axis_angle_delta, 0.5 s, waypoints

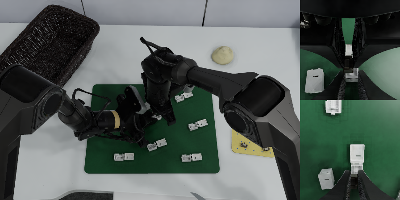R 327 -13 42, 2 1 -100, -89 -45 -2, 10. L 314 5 18, 37 -72 -58, -90 -44 -1, 15. Camera -120 -2 866, 50 1 -86, 1 -100 -1

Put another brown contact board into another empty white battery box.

right position: -0.2 -0.2 -0.9; rotation: -0.61 0.71 0.36 0.3; gripper: 0.4
left rotation: -0.72 -0.01 0.69 0.1; gripper: 1.2
